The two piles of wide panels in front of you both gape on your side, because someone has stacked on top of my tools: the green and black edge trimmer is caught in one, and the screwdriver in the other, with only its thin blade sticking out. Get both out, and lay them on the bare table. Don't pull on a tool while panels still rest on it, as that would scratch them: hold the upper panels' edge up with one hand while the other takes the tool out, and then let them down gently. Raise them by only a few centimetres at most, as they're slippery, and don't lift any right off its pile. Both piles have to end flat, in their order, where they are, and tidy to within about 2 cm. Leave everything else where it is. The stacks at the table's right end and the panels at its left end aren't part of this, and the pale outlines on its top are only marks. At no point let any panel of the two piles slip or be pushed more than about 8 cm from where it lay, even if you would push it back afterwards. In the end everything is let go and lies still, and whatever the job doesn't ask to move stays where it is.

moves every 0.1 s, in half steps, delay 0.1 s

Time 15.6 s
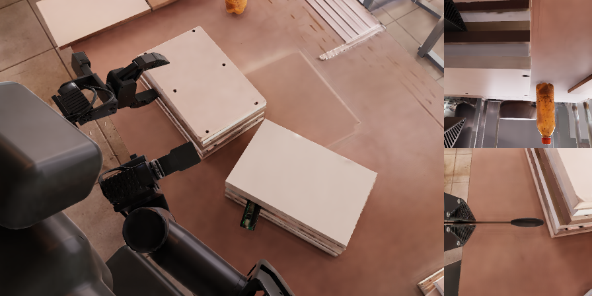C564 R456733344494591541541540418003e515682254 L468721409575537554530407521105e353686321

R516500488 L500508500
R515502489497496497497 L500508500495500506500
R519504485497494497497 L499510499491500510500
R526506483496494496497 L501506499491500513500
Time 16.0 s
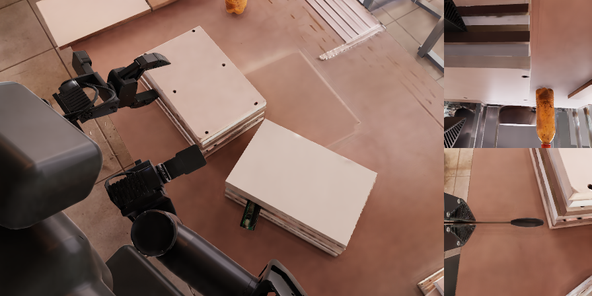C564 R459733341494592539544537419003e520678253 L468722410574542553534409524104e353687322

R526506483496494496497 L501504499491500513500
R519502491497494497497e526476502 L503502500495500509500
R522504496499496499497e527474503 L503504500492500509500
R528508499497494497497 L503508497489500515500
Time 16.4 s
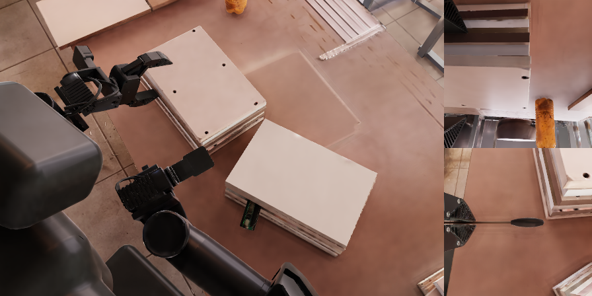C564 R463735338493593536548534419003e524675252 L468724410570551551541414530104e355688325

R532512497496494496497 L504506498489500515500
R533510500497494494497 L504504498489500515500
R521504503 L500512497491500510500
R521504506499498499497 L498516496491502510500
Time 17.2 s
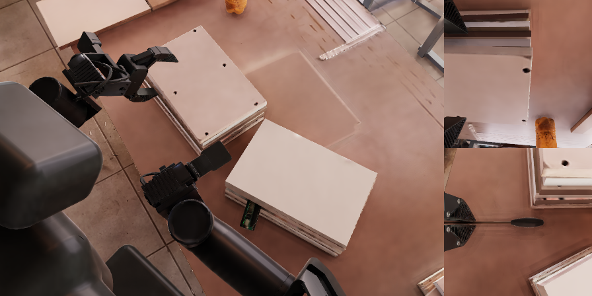C564 R472738338493595531554529421003e531667252 L469724410560567544555426539104e360689332

R520508505497496497497 L493522490493500510500
R523512505497494497497 L487526488491500513500
R532514510 L487524488489500512500
R521514506499498499497 L480522484493500507500
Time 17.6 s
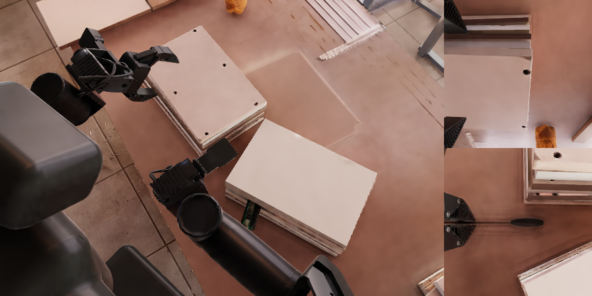C564 R476741339494596528557527423003e532665253 L468725410556572541559431542104e362690334

R513514504 L472522477496500504500
R506508503499500499515 L469514477496500504500
R501504501499500499515 L471504481495500506500
R499500501500500500512 L478502485495500506500
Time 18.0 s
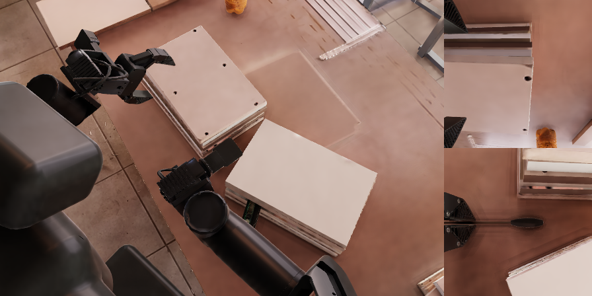C564 R478743339494596528558526423012e533665253 L465723407556573540559431542104e359689333

R501500501500500500505 L481500488496500504500
L484496488
L483490489496498504500
L487498491496498504500
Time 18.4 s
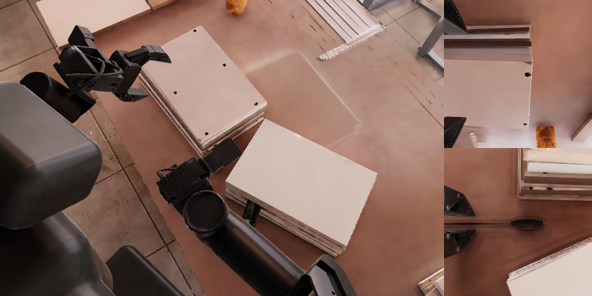C564 R478743339494596528558526423016e533665253 L464719406556573540559431542104e358688332

R500494500500500500505 L487498491
R500488500500500500505 L485494489496500504500
R500484500e509488505 L486488492
R501486501e509486505 L487498493496500504500
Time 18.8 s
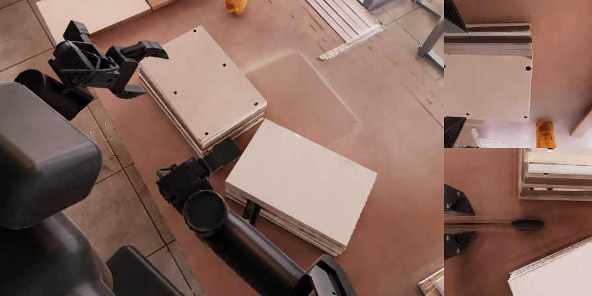C564 R478742339494596527558526423020e533664253 L463715405555573541559431542104e358688333

R501484501501498499510 L488498492496500504500
R500480500501500499510 L487494491494500503500
R500476500500500500507 L487486491
R499482501 L487496493
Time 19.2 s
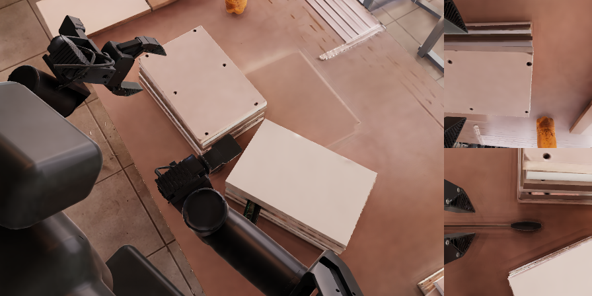C564 R478738339494596527558525423029e534662254 L462709404556573540559431542104e357688333

R506476503503502500516 L490500493
R504472498506504500516 L487500493496498504500
R506468500507506501512 L487494493
R504474498506504503505 L490500493e489492515
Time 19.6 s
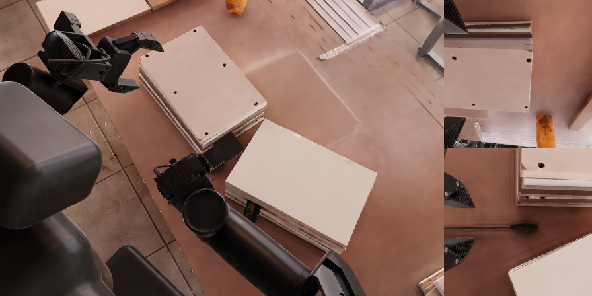C564 R479734339495595530557527422042e535661252 L461706404556573540559431542104e357687334

R511478497511510502517 L493508496e488490516
R515478495517516502516 L494516492496502504500
R511482488516516504512e506498462 L494518492496500504500
R509484487514514502518e503498465 L493518493496500504500
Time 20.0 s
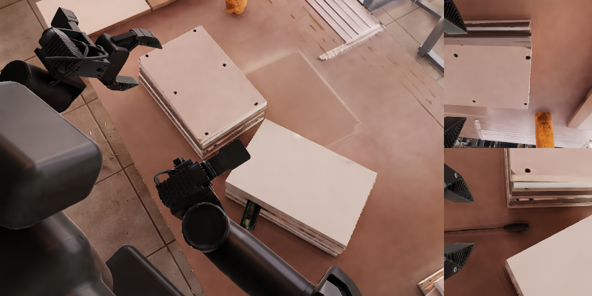C564 R482729339497592540548536420059e536661246 L461704404556572541559431542104e355686336

R511488488514514502515 L493520493496500504500
R508490488513512504511 L493520493496500504500e491492510
R505494488509510502500 L493516496e489490515
R505494491509510502515 L497510497
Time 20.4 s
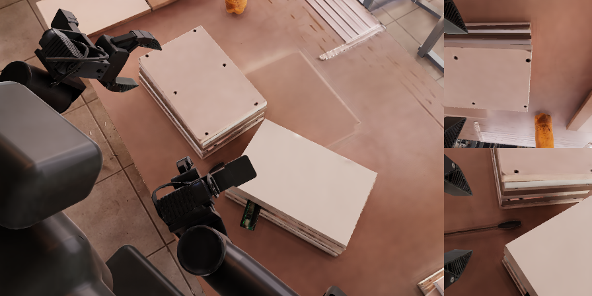C564 R485726338500587549541544420073e536661239 L460706403555574540560432543104e355686337

R505494491510508504514 L499506499
R507494490509508502511
R505494491507508501500
R501494493506508503500 Le492490514
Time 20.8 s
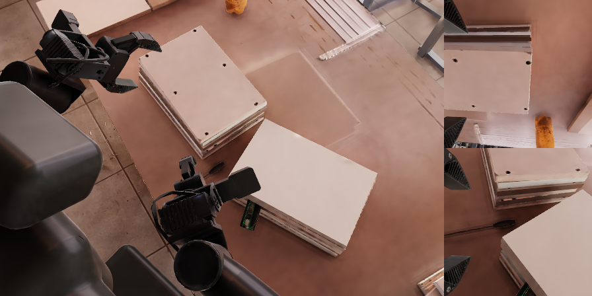C564 R487724337503584554536550421087e535662235 L460706403554574540560433543104e354685338

R501496493506506503500 Le491490516
R503496494509506502516
R504496493507506501515
R504496493506506503513
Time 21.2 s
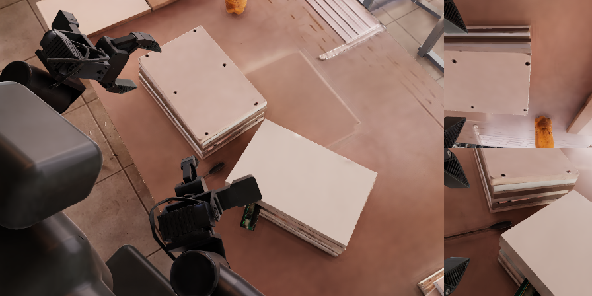C564 R488723336505581559532554422097e534663232 L460707403554574540560433543104e353684339

R503494494506508503506
R505494494507508501500
R501496493506506503500 Le492490517
R504496493506506503500 Le492490517
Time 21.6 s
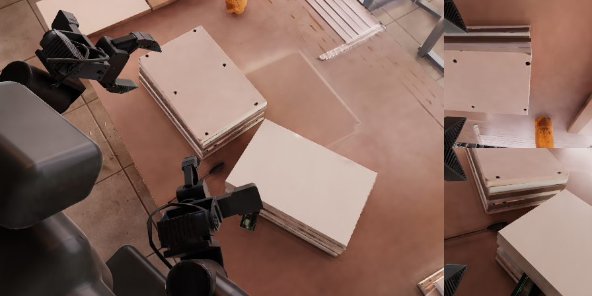C564 R489722335507578562527558424102e533663229 L460706403554574540560433544104e353684340

R504494496507506501500
R501498496504504501500
R497500494
hold
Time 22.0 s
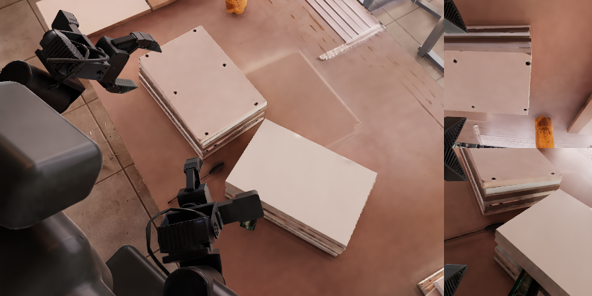C564 R490721335508576564525561425102e533664228 L460707403554574540560433543104e352683341

hold
hold
hold
hold
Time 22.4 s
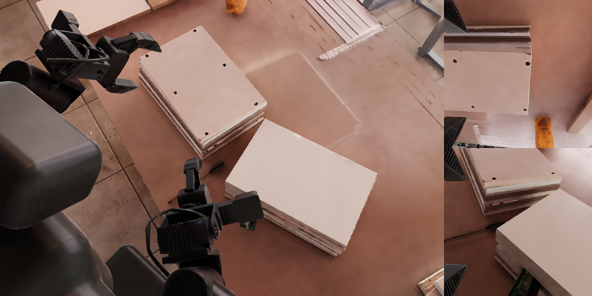C564 R490721335508576564525561425102e532664227 L460707403554574540560433543104e352683341

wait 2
R500498503e499502499
R498494509506502503500e494506495
R492486517509502505500e488512492
R491482522512502508500e482518487
R491474530516504509500e477522481
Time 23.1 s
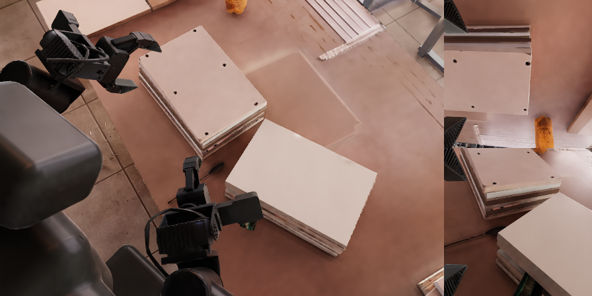C564 R489719337507573567522565427102e531665226 L460707403554574540560433543104e352682341

R497470530520508511500e468528476
R501466531523508510500e462530470
R511466526522510512500e457528464
R522464523523514510500e453528459
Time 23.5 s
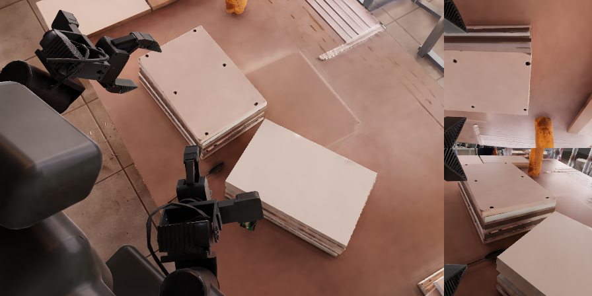C564 R489711344505561579513578439102e523671219 L460707403554574540560433543104e352682341

R535466516523518508500e446526455
R547472505521518506500e443522450
R561476496520520505500e441514443
R574482481517522502500e438508440
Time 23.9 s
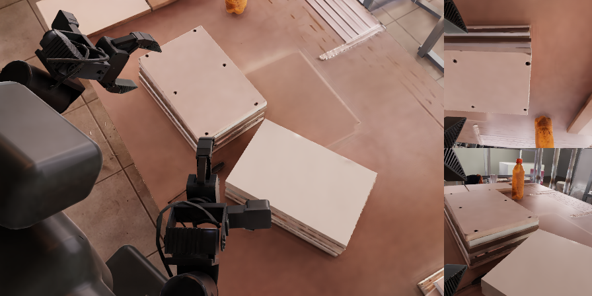C564 R496705346511549587505587450102e515674211 L460707403554574540560433543104e352682341

R581488468515524498500e437500436
R587496455513524495500e437492436
R587504444510522493500e438484435
R588508431507520490500e441476434
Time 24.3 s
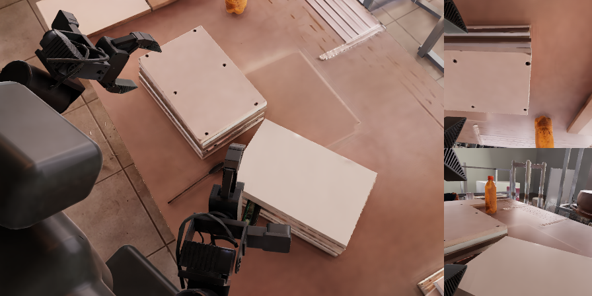C564 R514701339528536589500593462102e502673198 L460707403554574540560433543104e352682341

R583512424502520489500e444468437
R579512418499518486500e447464443
R569512417497514486500e451460447
R560512417494512486500e456456451
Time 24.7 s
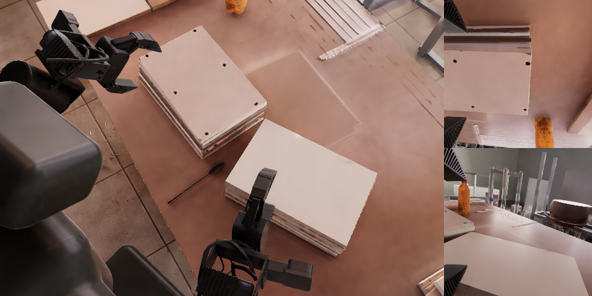C564 R527701326539531586504593464102e492668188 L460707403554574540560433543104e352682341

R552510423494510486500e463458458
R542508430494506486500e469458463
R534506439494504489500e473462470
R528506449495504490500e481468477
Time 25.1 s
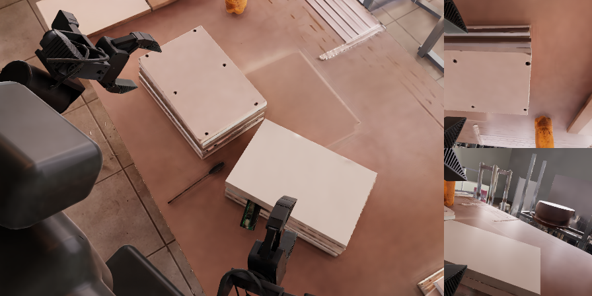C564 R537702311547529583512591461102e485660179 L460707403554574540560433543104e352682341

R520504461495504493500e485476484
R512504475496502496500e490486491
R507500490e496494496
R503500497
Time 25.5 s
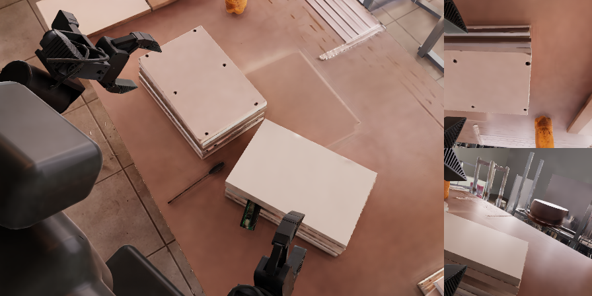C564 R540702306549530582515590459102e483656177 L460707403554574540560433543104e352682341

hold
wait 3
L507500495499502499500e504502504
L523502483496506499500e513506507
L545504468496512499500e526510513
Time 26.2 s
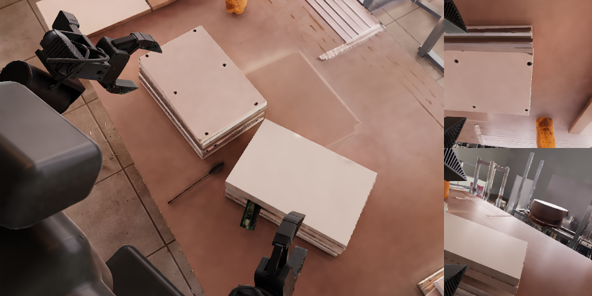C564 R540702306549529582515590459102e483656177 L461707402555574538561433543104e353683342

L570504450496518496500e538516518
L592502433494524495500e550518522
L607498414491528495500e561520529
L616492398493534496500e572518534
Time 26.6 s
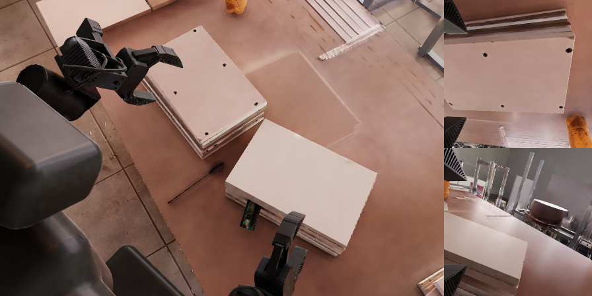C564 R540702306549529582515590459102e483656177 L475708391561575527565434537104e360685345

L621488383497540494500e577514538
L618484372498544496500e582508541
L608484363503546500500e588502543
L598484359507548501500e591494546
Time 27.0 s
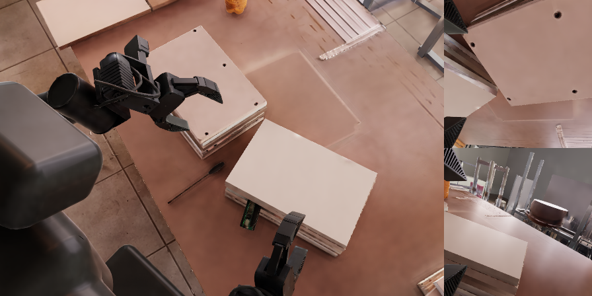C564 R540702306549529582515590459102e483656177 L497707366567574507572434520104e374687352

L583490357511550502500e591486546
L562498364516550506500e588480546
L543508374520548508500e587472545
L528516390523546510500e581468542
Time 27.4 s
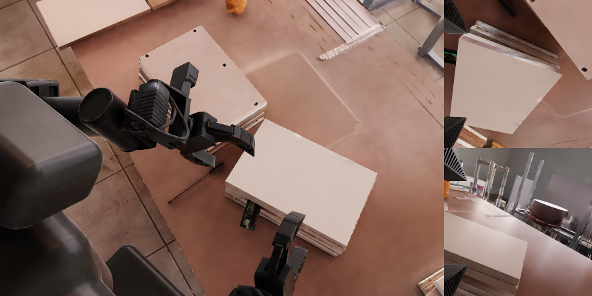C564 R540702306549529582515590459102e483656177 L511707338563577490576436490104e391685361

L513526409525542512500e574464538
L504528430526536510500e566462534
L495534449526532510500e556462530
L492534465524528509500e548464525
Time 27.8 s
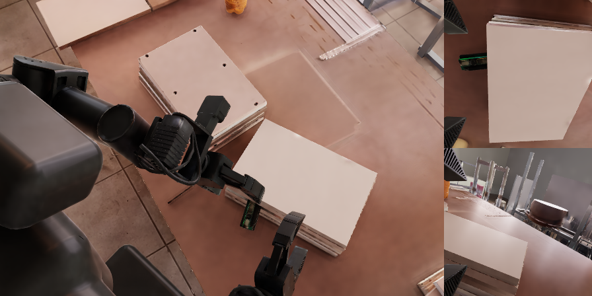C564 R540702306549529582515590459102e483656177 L512714319552585487573448456104e405678368

L491530481522520509500e539470520
L493522490516514506500e530476514
L497512494510510504500e519484509
L500504500504504501500e507494504
